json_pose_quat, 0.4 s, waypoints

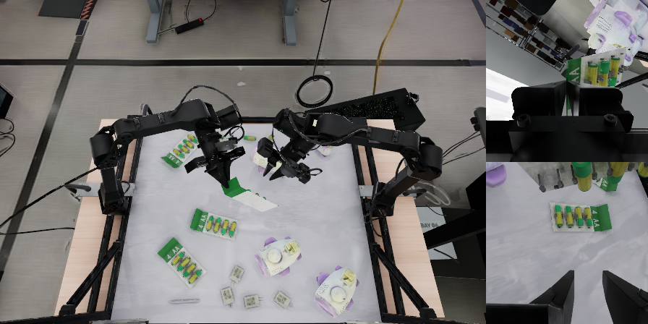R 44 -64 227, -33 57 -75, 35 82 46, 20. L -8 59 283, -87 -40 -28, 49 -69 -54, 1. Camera -287 16 1031, 42 0 -91, 1 -100 1
{"right": {"position": [0.044, -0.064, 0.227], "rotation": [0.218, -0.126, -0.928, -0.275], "gripper": 0.020}, "left": {"position": [-0.008, 0.059, 0.283], "rotation": [0.051, -0.696, -0.393, 0.599], "gripper": 0.001}}

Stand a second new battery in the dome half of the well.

{"right": {"position": [-0.001, -0.055, 0.243], "rotation": [0.225, -0.018, -0.919, -0.323], "gripper": 0.018}, "left": {"gripper": 0.000}}
